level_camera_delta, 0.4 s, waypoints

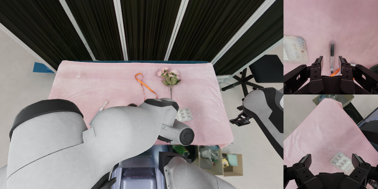R 496 573 127, 0 100 0, -67 0 -74, 85. L 159 774 127, -8 94 34, -97 0 -24, 34. Camera 849, 1 92 39, 100 -1 0

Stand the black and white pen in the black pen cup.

R499501499500500500500 L497512505500500500501
